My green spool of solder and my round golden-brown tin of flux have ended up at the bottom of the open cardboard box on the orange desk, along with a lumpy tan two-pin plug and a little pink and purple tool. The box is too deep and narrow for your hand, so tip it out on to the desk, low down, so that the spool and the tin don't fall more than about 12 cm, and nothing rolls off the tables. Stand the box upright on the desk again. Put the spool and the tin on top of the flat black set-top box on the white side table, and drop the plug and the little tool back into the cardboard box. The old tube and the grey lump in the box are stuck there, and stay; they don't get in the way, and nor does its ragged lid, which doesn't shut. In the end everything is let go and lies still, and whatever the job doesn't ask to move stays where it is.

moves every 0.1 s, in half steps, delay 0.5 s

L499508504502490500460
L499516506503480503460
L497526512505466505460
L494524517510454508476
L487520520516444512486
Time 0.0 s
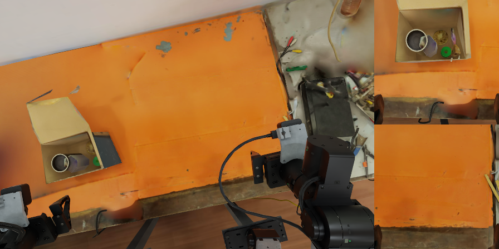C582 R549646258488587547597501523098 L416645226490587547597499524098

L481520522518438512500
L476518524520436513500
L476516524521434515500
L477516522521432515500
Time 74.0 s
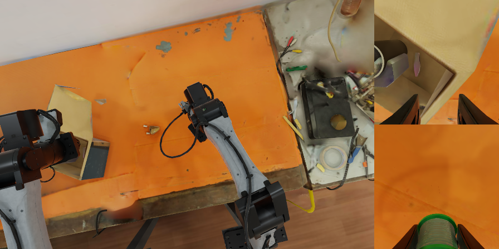C582 R516707278502600500577499564034 L418671262495598520594498534035

R566466516511492498490 L542516503493466496500
R579466515511492498490 L550518507493460496500
R563468510510496500490 L540516505492470498500
R565470510511496498490 L544520504492470498500
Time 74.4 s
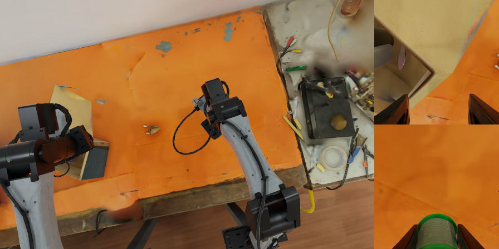C582 R527706281502600502577497564034 L425673264496599516588496547053

R569472513509494498490 L544522504490466498500
R579472515509492498490 L552526507491462496500
R563472512509494498490 L538522502492472498500
R564470514511494498490 L541528499490470498500
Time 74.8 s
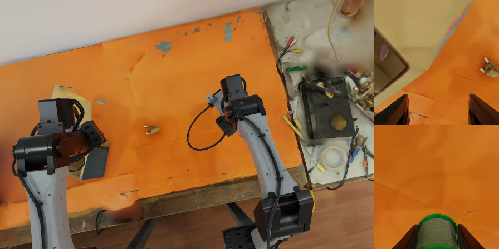C582 R537704284503600504577495564034 L432675267497599515580494560053

R566468518513494499490 L545530500492468498500
R577466523513494497490 L554538506491464496500
R561466519513496499490 L542532503492472498500
R562466524513494497490 L545538508492470498500
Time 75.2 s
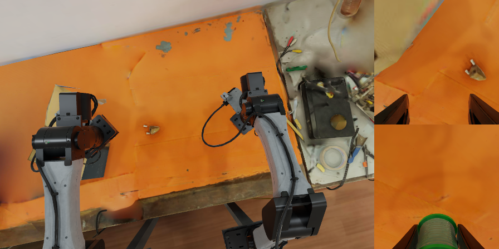C582 R549704285504600504577494564034 L440678270498599513571492570053

R566470525511494496490 L547542510495468497500
R578472527511494496490 L556550514495464495500
R563480520509496498490 L545540510497472497500
R564490516505494497490 L547550508495472497500
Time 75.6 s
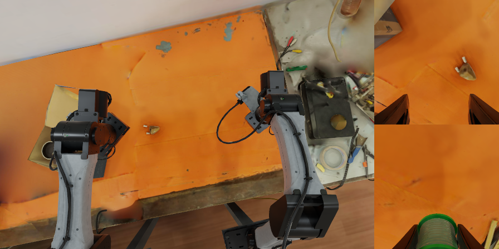C582 R560703287505600506577492564034 L447682271499600510560493579053

R564496516505492497490 L549558509495468497500
R577494523505492497490 L557574510491464494500
R562492518504496499490 L546566504491472496500
R563492520506496499490 L541562501491476496500
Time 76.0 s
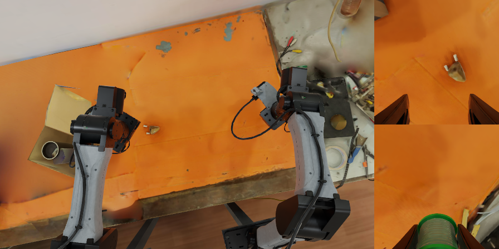C582 R569700290506599511576489564034 L452687273499600509550493586053

R564492518506494499490 L533552499492476498500
R575494522506494499490 L537552500492476498500
R556494516504494499490 L528546494490482500500
R560494515504496499490 L524540491490486500500
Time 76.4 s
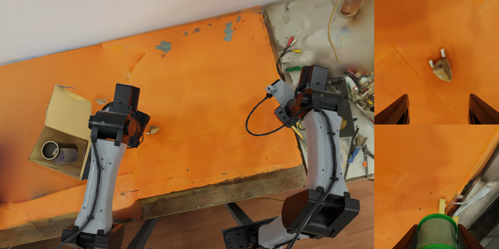C582 R582700292508599512576486563034 L461695277501600508536492593053

R560494515504494501490 L518528492494490501500
R573492522506494499490 L516522493496490501500
R556494514504496501490 L514518491494494501500
R558500508 L511520486493496503500
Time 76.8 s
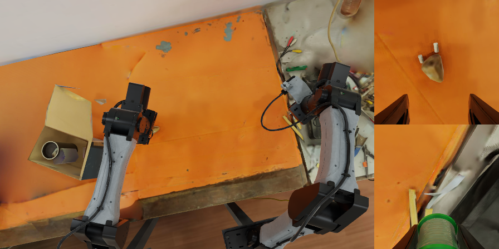C582 R594700295509598515576483563034 L465700278502600508526492596053

R553504512502494502490 L509518486491498502500
R552506515503494503490 L507516485491498502500
R539506510503494503490 L505516485491500502500
R526514504502496502490 L507514485493500503500
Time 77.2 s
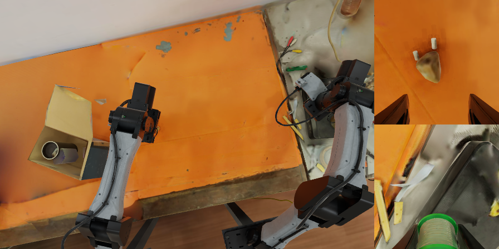C582 R605700298511598517576480562034 L467702279503600508521491597053

R513518505503494503490 L505512487493500503500
R507522508503494503490 L503510488
R506526510503496503490 L498508489
R507528506 L496508491
